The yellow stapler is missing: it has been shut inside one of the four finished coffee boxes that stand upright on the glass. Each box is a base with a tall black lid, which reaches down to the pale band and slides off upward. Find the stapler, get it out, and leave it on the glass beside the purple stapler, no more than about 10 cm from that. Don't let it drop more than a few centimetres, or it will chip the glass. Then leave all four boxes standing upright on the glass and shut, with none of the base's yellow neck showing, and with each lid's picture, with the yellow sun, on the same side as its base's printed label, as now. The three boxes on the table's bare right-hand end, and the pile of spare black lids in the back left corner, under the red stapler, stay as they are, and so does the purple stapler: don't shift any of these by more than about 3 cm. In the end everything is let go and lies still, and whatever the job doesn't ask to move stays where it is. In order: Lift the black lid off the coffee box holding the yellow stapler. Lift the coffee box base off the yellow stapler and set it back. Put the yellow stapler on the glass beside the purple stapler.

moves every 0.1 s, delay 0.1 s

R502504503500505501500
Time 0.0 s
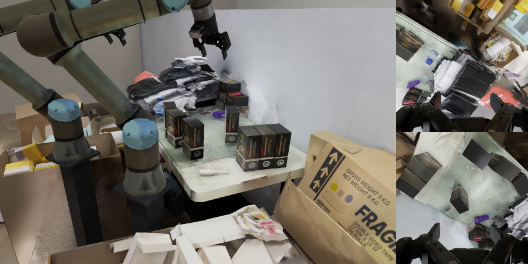C523 R516538530527588540415501553088 L401534603527586544416499555087

R505508505501510503500
R510518512502524506500
R514525516503535509500
R516531520504546512500
R517532519504549513500
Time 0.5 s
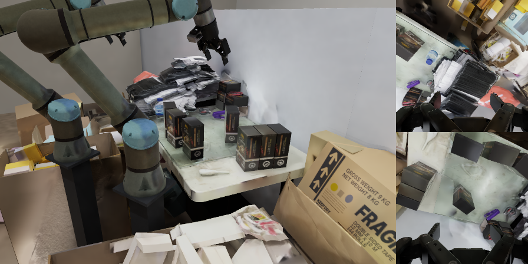C523 R521546535532589531443492582088 L401534603527586544416499555087

R516531519504551513500
R516529519504551513500
R515527518505551512500
R515527517505551512500
R513527517504551513500
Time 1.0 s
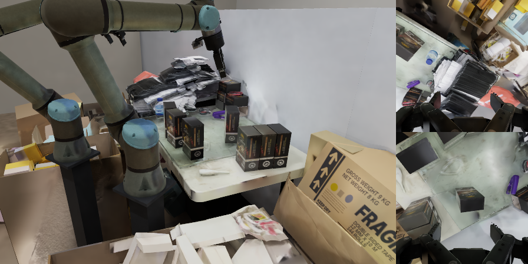C523 R528559543531594511523481596088 L401534603527586544416499555087

R514526517504551513500
R514527518504551513495
R515529519504551513495
R515532521505551513495
R516535522505551513500
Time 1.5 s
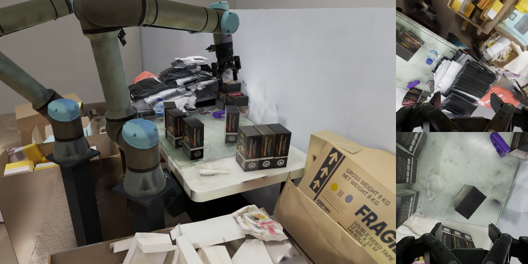C523 R534572552514599499587488547083 L401534603527586544416499555087

R516544520504545512500
R515552518503539511500
R509544511502523506500
R504533505501512503500
R501515501
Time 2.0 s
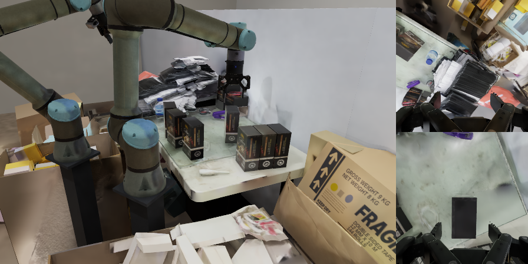C523 R539590558500600500600500498083 L401534603527586544416499555087

R501507500
hold
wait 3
R500509501
R499518501500499500500
R499535501
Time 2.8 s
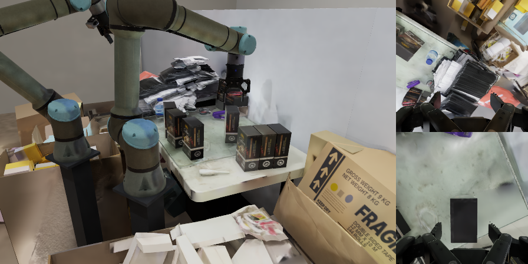C523 R540594559500600500600500497083 L401534603527586544416499555087

R498543501
R498541501500499500494
R498532501500499500494
R499516500500499500460
R499508500500500500460
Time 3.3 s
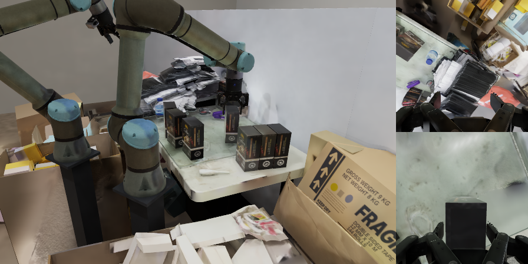C523 R539610559500600500600500498076 L401534603527586544416499555087

R499500500500500500460
R499501500500500500460
R499500500500500500460
R499500500500500500460
R500500500500500500460
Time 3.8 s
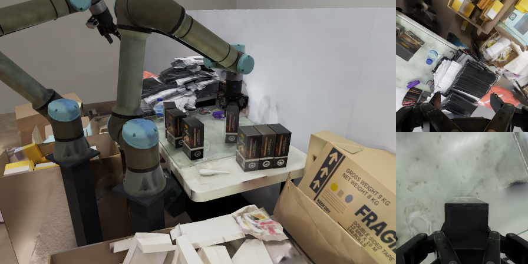C523 R539610559500600500600500498059 L401534603527586544416499555087

hold
R500493500
R500486500
R500472501
R501464501
R501456501
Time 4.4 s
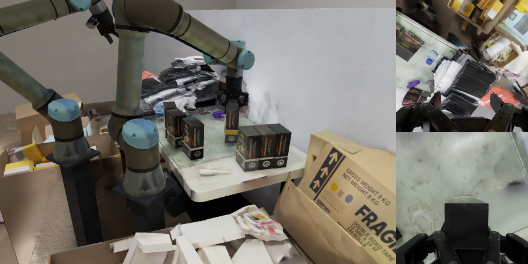C523 R539600559499600500600501498059 L401534603527586544416499555087

R501455500
R501449490
R500445480
R500461462
R500481452
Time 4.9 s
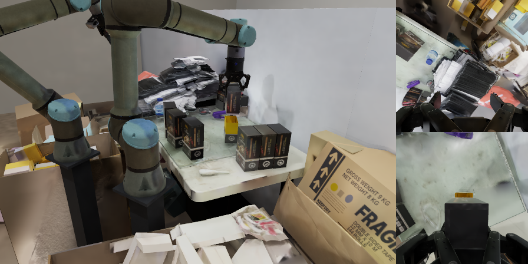C523 R539580553500600500600500498059 L401534603527586544416499555087

R500498457
R500498470
R501499487
R501499494
hold
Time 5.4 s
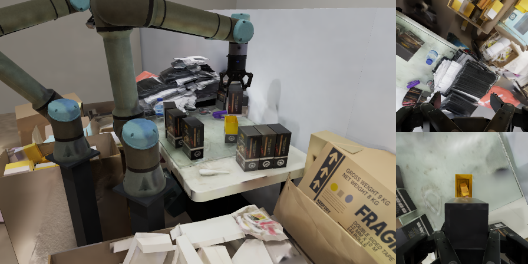C523 R539580540500600500600500498059 L401534603527586544416499555087

hold
R501498494 L507503498498499501500
R500497489 L514505497497499501500
R500493474 L533512492492497502500
R499490464 L545516489489496503500
R499488455 L560522485484494505500
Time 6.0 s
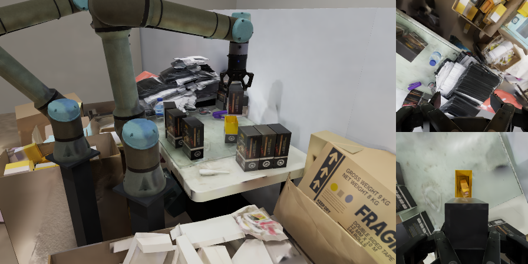C523 R539578533500600500600500498059 L411537601524590537415501552087

R499488456 L564524484483494505500
R500491466 L569525483482493506500
R500494477 L568525483482493505500
R500498490 L569525483481493506500
R499499495 L568525482481493505500
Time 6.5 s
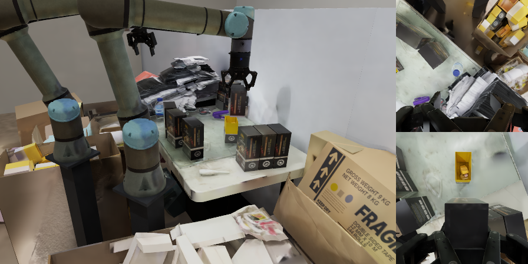C523 R538574519500600500600500498059 L440548594513598512409507541087

L569525482481493506500
L568525482481493506500
L568525483481493506500
L568524483481493506500
L568524483481493506495
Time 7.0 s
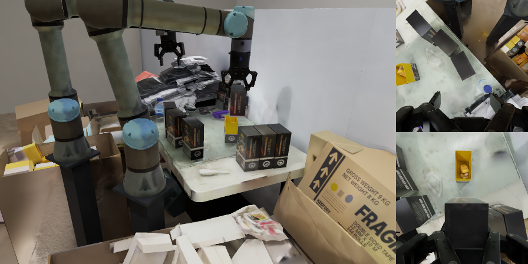C523 R538574519500600500600500498059 L471560586504599484405509529087

L569524482481493506495
L569524482481493505494
L569524482481493505500
L568525483481493505500
L568525483481493506500
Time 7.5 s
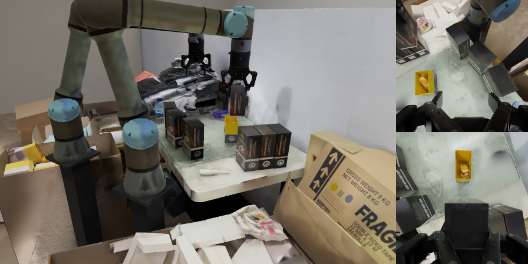C523 R538574519500600500600500498059 L502570578500589455401507515081

L569525483482494506500
L569524482482494506500
L566530481483494505500
L562535481484494505500
L543546482489496503500
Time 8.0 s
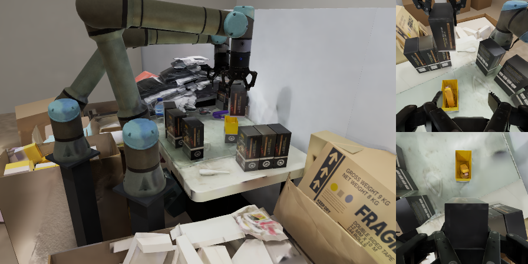C523 R538574519500600500600500498059 L535585570499573431400501503081

L527552484493498502500
L509544488497499501500
L505531492
L500514496
L500506498
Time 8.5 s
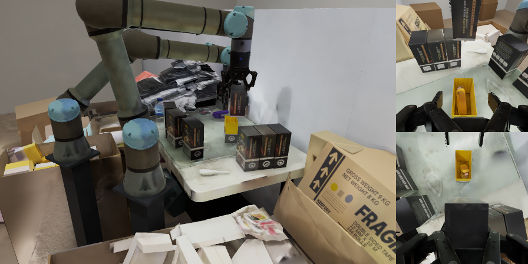C523 R538574519500600500600500498059 L539599566499569428400500502081

hold
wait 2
L500507497
L500513495
L500528491
L500536489
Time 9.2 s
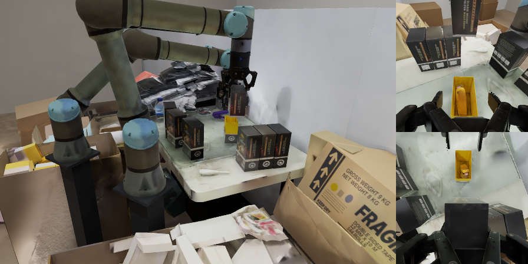C523 R538574519500600500600500498059 L539603564499569428400500502081

L500541488
L500537491
L500529493
L500523495
L500512497500500500460
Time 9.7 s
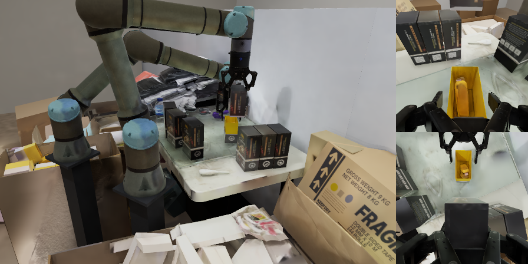C523 R538574519500600500600500498059 L539618560499569428400500502081

L500506499500500500460
L500501500500500500460
L500501500500500500460
L500501500500500500460
L500501500500500500460
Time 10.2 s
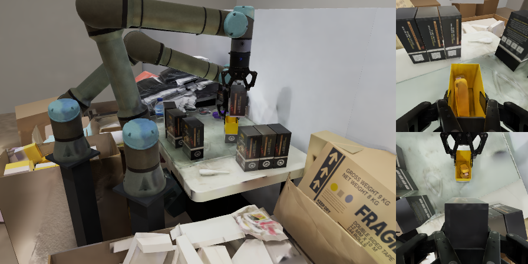C523 R538574519500600500600500498059 L539620560499569428400500502054

L500501500500500500460
hold
L499493500
L499486500501501500490
L491472498510507498490
L486461497520513495490
L478465494528519492490
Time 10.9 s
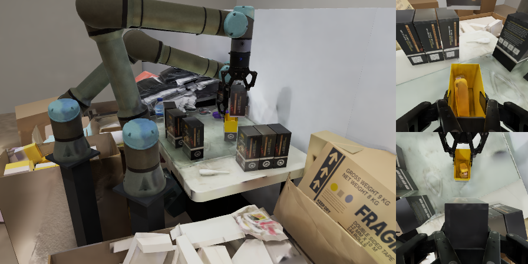C523 R538574519500600500600500498059 L536613560495577436400501509054

L477477495530522491490
L477487494526526488490
L479489495522529487490
L482492495515533485490
L485493496511535485490
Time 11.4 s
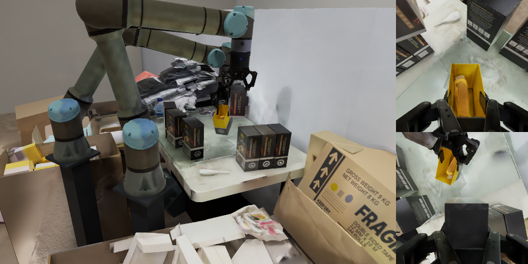C523 R538574519500600500600500498059 L526606557493596474417509555054

L488495496507536484490
L489496497505536485490
L490497497503536485490
L491497497502537485490
L493497497500537485490
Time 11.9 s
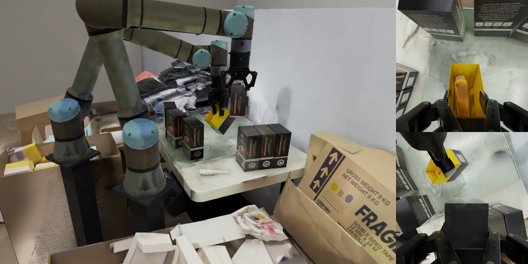C523 R538574519500600500600500498059 L522606555503598481458518589054

L493496497500538486490
L494497498499537487490
L493497498499537486490
L494498498498537486490
L493498498498537486490
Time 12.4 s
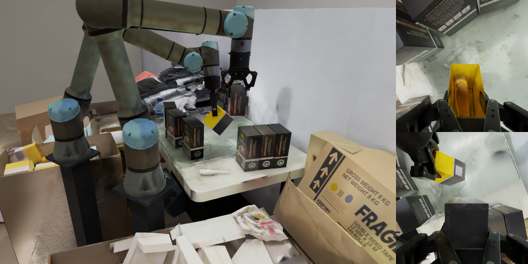C523 R538574519500600500600500498059 L518606554512596474525522594054

L494499499497537486490
L493500499497537486490
L493502500496536485490
L492505500495536485490
L492507501493534484490
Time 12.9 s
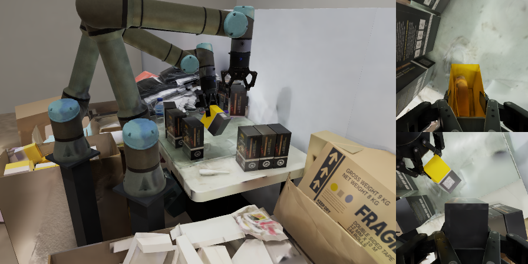C523 R538574519500600500600500498059 L515607553515591462572516567054

L492508501492533484490
L493511503489528484490
L493513504488525486490
L494518507483519487490
L494522508480515488490
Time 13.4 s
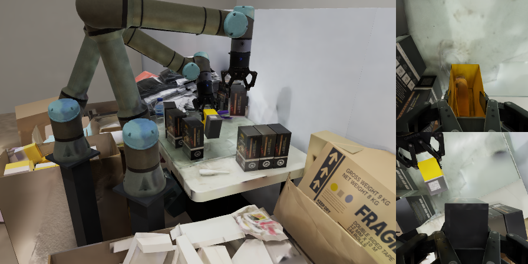C523 R538574519500600500600500498059 L512613554513579441596504527054

L496522509481508491490
L498517508485504494490
L500508505492500497490
L501502503497500499490
L501498501
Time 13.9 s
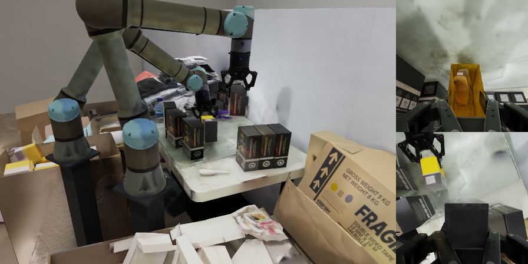C523 R538574519500600500600500498059 L511620556515564425598500520054

L500498501
L501497500
L501497500
L501498500
hold
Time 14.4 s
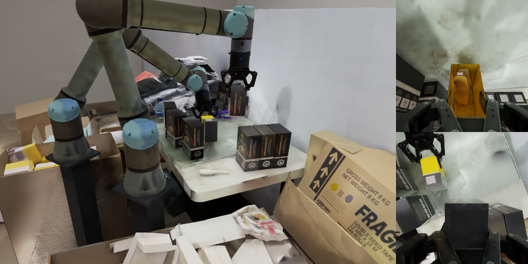C523 R538574519500600500600500498059 L511620556515564425598500520054

L500499502496500499490
L499499504492500498490
L498500508486500497490
L498501509484500497490
L498501509483500497490
